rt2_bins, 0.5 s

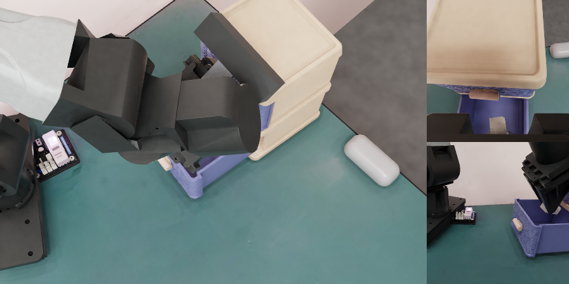R 243 -5 98, 49 42 -77, 48 -86 -17, 19. Camera 200 -282 711, 9 39 -92, 98 -22 0

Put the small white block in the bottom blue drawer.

0 144 128 118 114 112 111 212
